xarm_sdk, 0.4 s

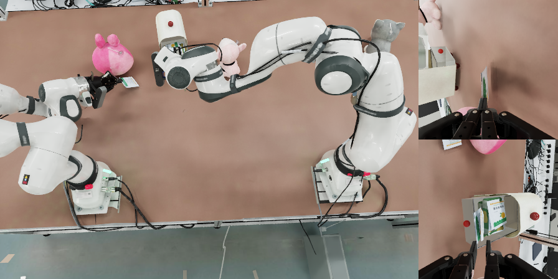R 429 130 230, 71 9 -70, 70 7 71, 17. L 462 440 61, 50 -63 -59, -31 50 -81, 1. Camera -276 21 1161, 35 0 -94, -4 -100 -2
right.set_servo_cartesian([428.6, 130.3, 229.6, 134.4, -0.6, 96.4])
right.set_gripper_position(166)
left.set_servo_cartesian([461.5, 439.9, 60.5, -126.0, 3.5, -144.0])
left.set_gripper_position(9)

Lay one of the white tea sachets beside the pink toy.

right.set_servo_cartesian([430.4, 134.0, 224.5, 134.6, 0.2, 97.3])
right.set_gripper_position(174)
left.set_servo_cartesian([459.9, 427.8, 56.5, -124.9, 2.9, -145.0])
left.set_gripper_position(391)
